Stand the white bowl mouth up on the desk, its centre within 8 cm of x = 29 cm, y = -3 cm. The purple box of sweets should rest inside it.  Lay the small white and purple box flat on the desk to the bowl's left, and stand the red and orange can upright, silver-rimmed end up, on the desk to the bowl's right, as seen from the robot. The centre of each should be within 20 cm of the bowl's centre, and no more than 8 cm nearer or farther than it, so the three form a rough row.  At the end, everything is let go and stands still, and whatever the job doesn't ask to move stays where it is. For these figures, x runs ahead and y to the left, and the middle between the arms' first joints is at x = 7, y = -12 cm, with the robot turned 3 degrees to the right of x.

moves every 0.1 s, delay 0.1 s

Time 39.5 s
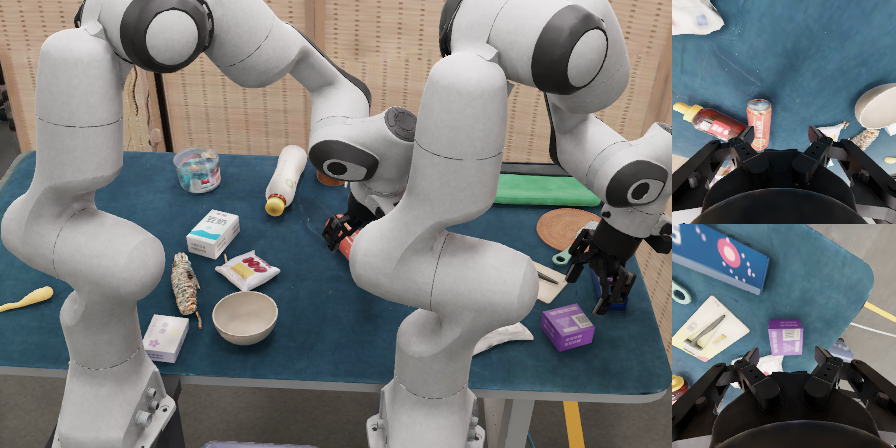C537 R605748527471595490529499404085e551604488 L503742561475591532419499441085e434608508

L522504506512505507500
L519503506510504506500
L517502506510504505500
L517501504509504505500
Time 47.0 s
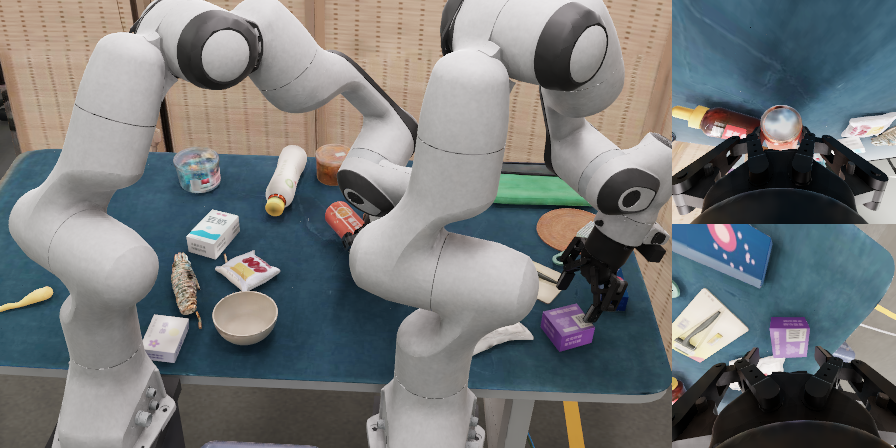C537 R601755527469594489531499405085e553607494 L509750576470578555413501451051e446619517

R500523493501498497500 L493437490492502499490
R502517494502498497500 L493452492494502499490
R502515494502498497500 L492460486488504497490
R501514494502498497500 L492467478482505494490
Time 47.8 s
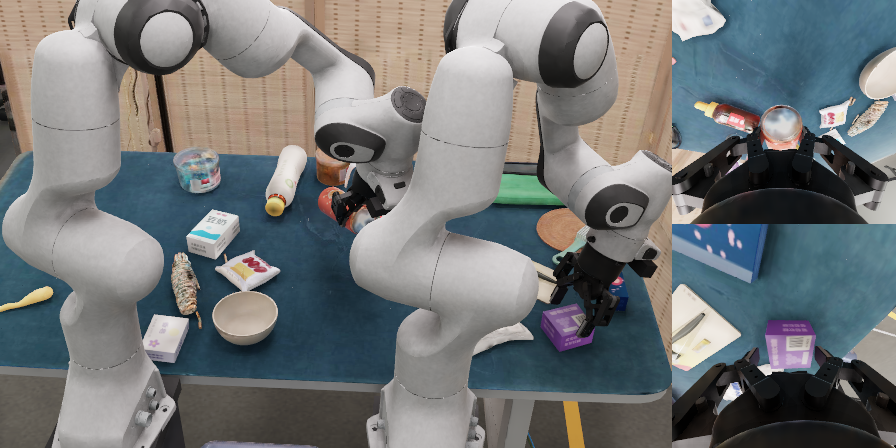C537 R600761526469594489531499405085e555609499 L504732565477592531411493454051e431606504

R504505496502498497500 L493476473477507488490
R505505496502498497500 L494477473477507488490
R503505496501498498500 L495477474477507488490
R501504496 L495477474478506488490
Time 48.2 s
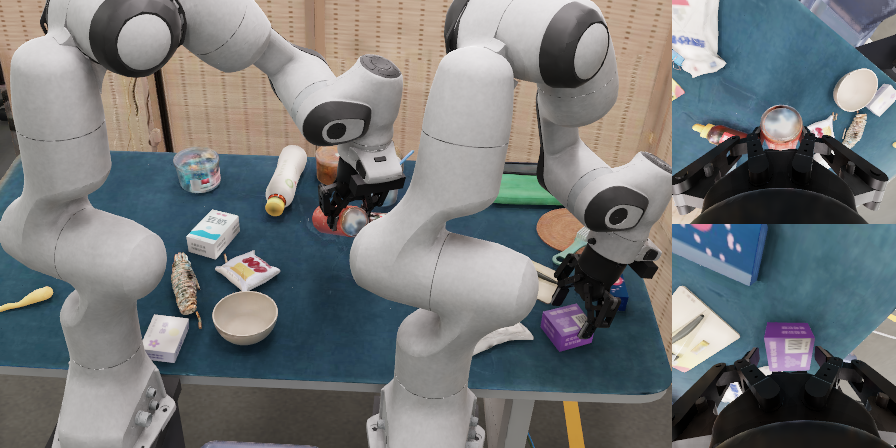C537 R601762525470595489532500405085e555609499 L500728555488599503409491460051e425602496

R500502498 L495476474477506488490
L495476474477506488490
L495475475477506488490
L496475476477506487490
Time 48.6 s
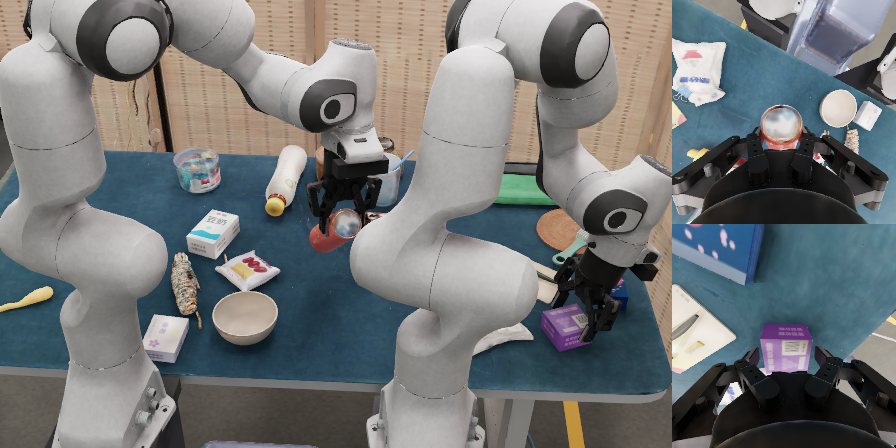C537 R601763525471595489533499406085e555610499 L498725547496598482407490465051e423601492

L497475476476505487490
L497475476476505486490
L498475476476505486490
L500474477476504486490
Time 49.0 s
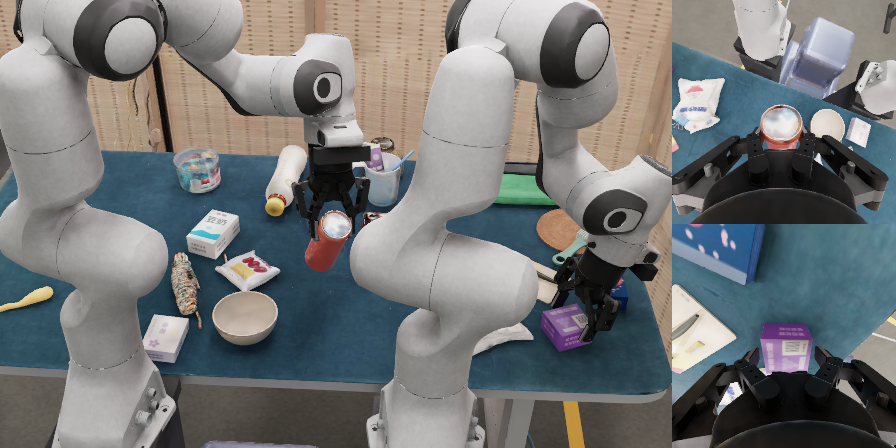C537 R601763525471595489533499406085e555610499 L493721536504589455404490472051e421601491

L501476478475504486490
L502478478475504486490
L504493482477503486490
L506508486479503487490
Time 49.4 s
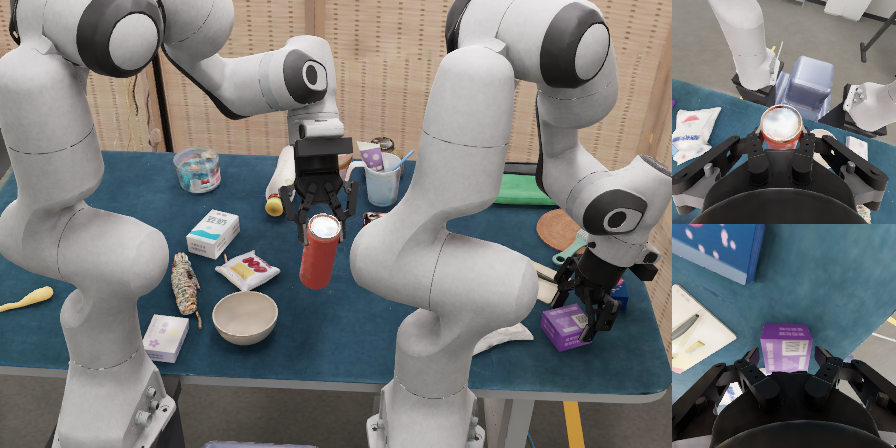C537 R601763525471595489533499406085e555610499 L490717527509576435403492478051e420601494

L509524492484502489490
L510534495487501490490
L512538500491500492490
L514537505495499493490
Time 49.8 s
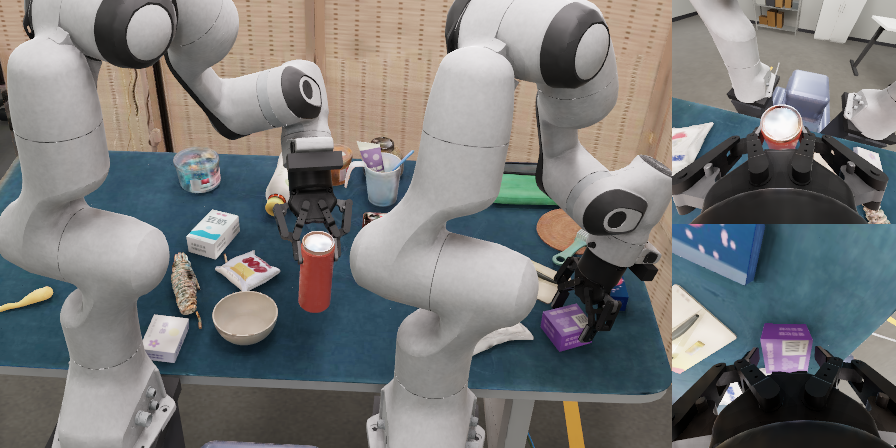C537 R601763525471595489533499406085e555610499 L488726523510566425402494481051e423603502

L514530508498498493490
L514524509499498493490
L514518509500498494490
L514515509500498494490
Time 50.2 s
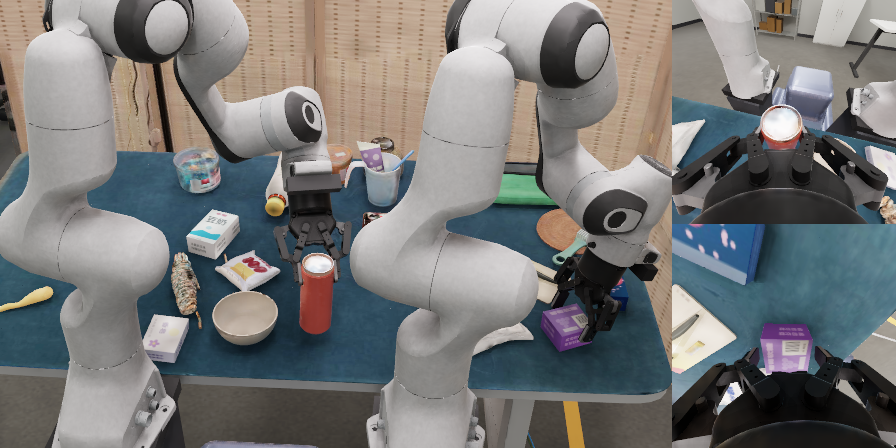C537 R601763525471595489533499406085e555610499 L488735522511564424402495481051e425606509

L514512509500498494490
L514511508500498494490
L514508508500498494490
L514508509500498495490
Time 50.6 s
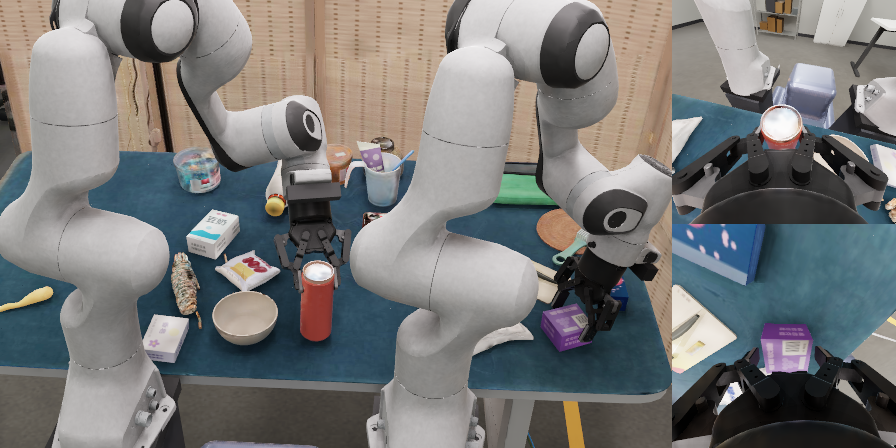C537 R601763525471595489533500406085e555609499 L488739522512564424402495481051e426608512

L514508509500499495490
L514508509501499495490
L514507509501499495490
L514504509501499495490
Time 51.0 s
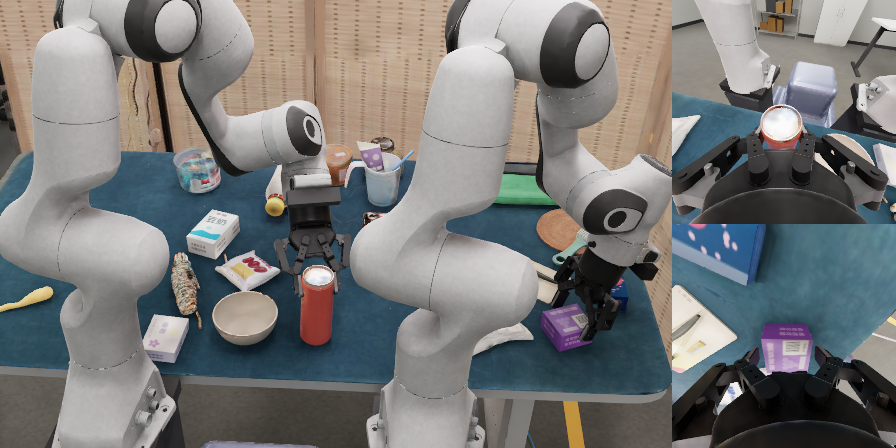C537 R601762525471595489533500406085e555609499 L488741522512564424402495481051e427609514

L514502509501499495490
L514501509501499495490
L514500509501499495490
L514500509501499495490
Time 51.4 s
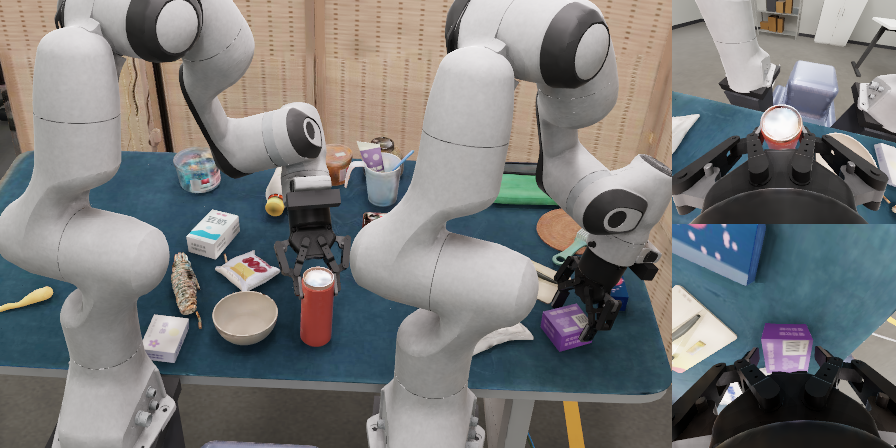C537 R601762525471595489533500406085e555609499 L488742523512564424402496481051e427609515

L513500508500499495490
L510500506500499497490
L506501503
L503501501
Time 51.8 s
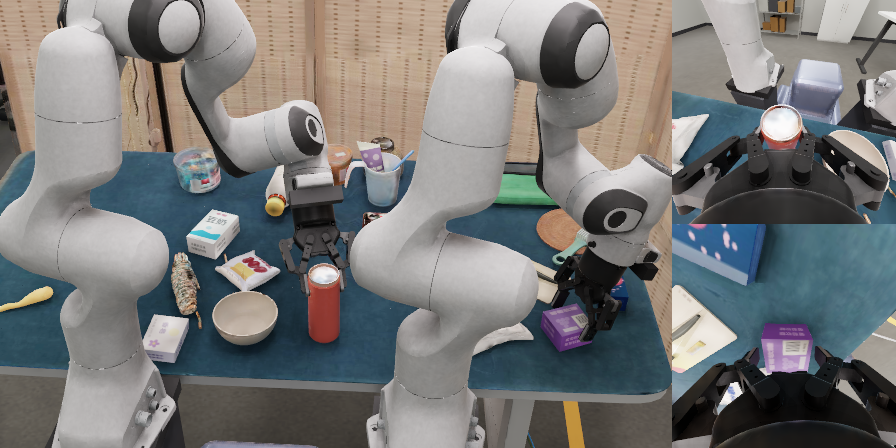C537 R601762525471595489533500406085e555609499 L491742525515564425402500480051e428610515

hold
hold
hold
hold
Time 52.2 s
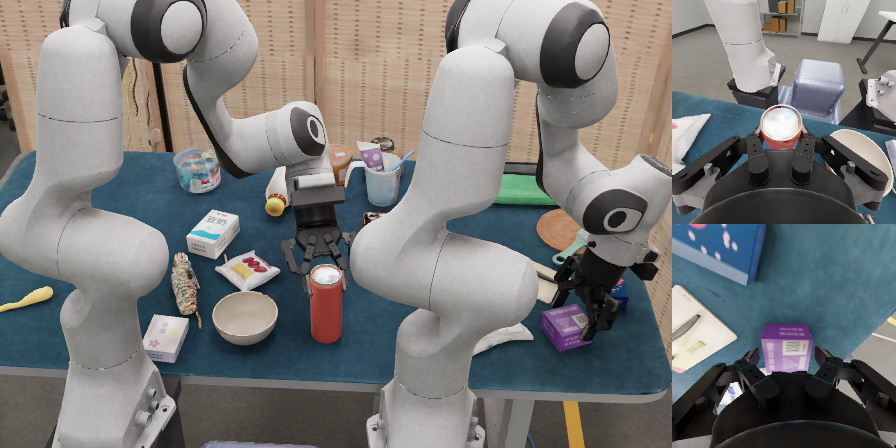C537 R601762525471595489533500406085e555609499 L492742525515564425402500480051e428610516

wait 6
R500500500500500500460 L499499500500500500534
R500500500500500500460 L499499500500500500534
R500500500500500500460 L499499500500500500534
R500500500500500500460 L499499500500500500527
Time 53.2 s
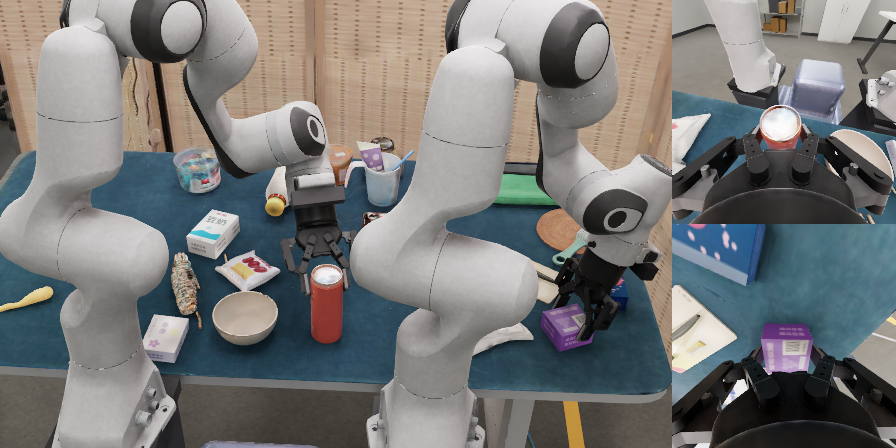C537 R601762525471595489533500406067e555609499 L492742525516564425402500479063e428610516

R500500500500500500460 L498500499500500500518
R499502500500500500460 L498500499500500500509
R499502500500500500460 L498500499
R500502500500500500460 L498500499
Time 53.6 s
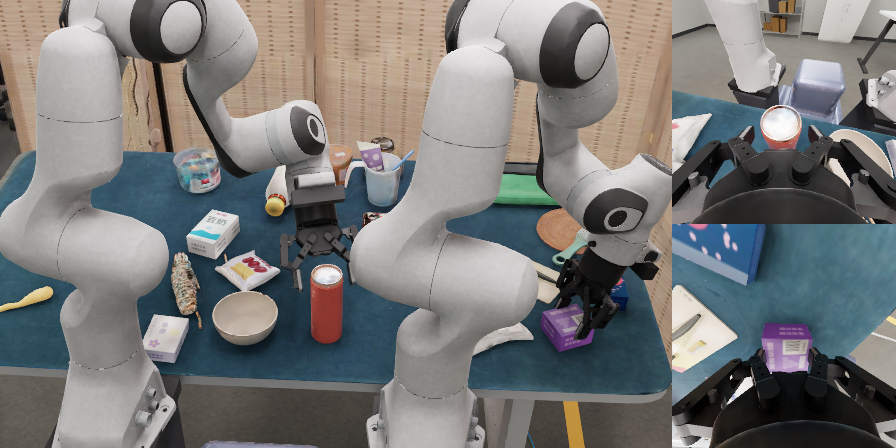C537 R601762525471595489533500406058e555609498 L492742525516564425402500479085e428610515

L498500499
L498500499
L498500499
L498500499
L498500499
R500489500 L497492508
R500477500 L496484518
R497462502 L495478526
R495449504501499500490 L495475532
R492440507 L495475533
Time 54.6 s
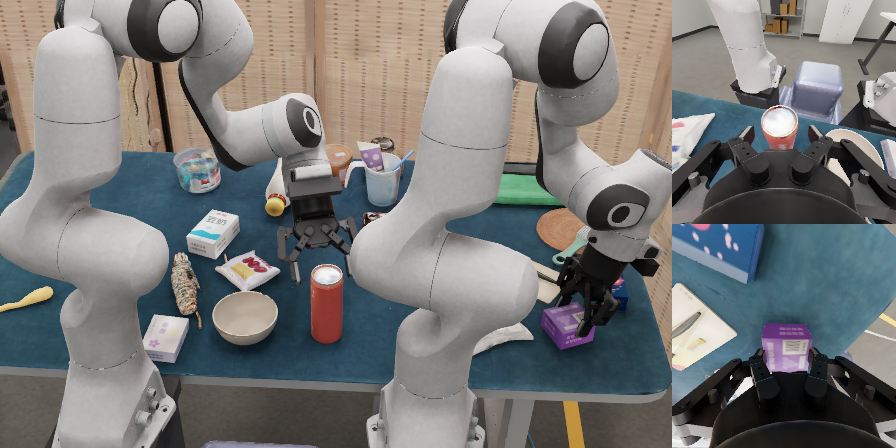C537 R601759525471595487534498406058e554608496 L491738528517564425402501478085e427609515

R492451505503499500490 L496483525
R484455507503497500490 L493485524
R477458509502495500490 L490484525501502503500
R476463509501495500490 L489485525501502503500
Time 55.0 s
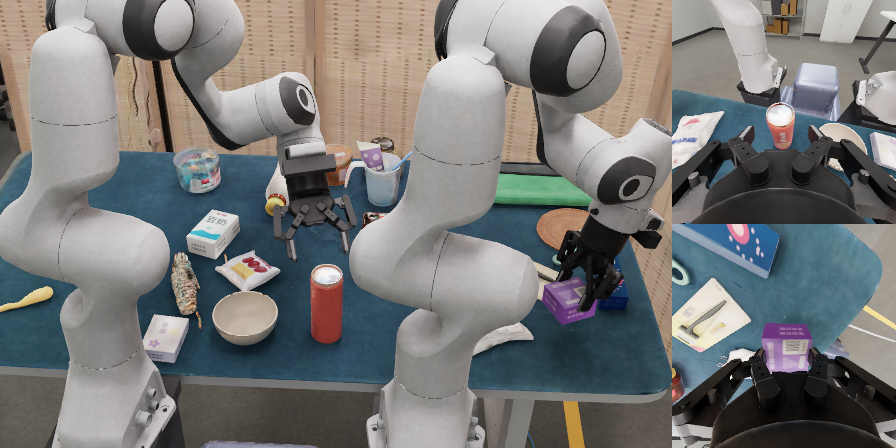C537 R598745527471595487537498407058e548603483 L489731536518564425402502478085e424608513

R470466513502493500490 L479486526503502503500
R466469516502492500490 L470487526505501503500
R461474518502491500490 L461489524506501504500
R459477520501490499490 L455490522507501503500
